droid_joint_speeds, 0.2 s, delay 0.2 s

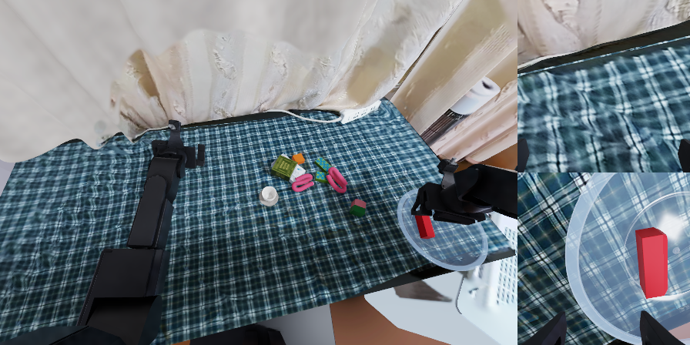R joints -35 75 72 -115 -97 -55 46, 368 -405 95, -1 -5 -100, -30 -95 5, 48. L joints 6 -8 -1 87 0 -1 -35, 607 260 62, 84 6 -54, -2 -99 -14, 99. Torso joints 60. Base. Camera 216 24 573, 50 -1 -87, 0 -100 1

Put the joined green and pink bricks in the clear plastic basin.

[-0.14, -0.27, 0.00, -0.10, 0.00, -0.69, 0.04, 0.50, 0.00, 0.00, 0.00, 0.00, 0.00, 0.00, 0.00, 0.01, 0.000, 0.000, 0.000, 0.00]
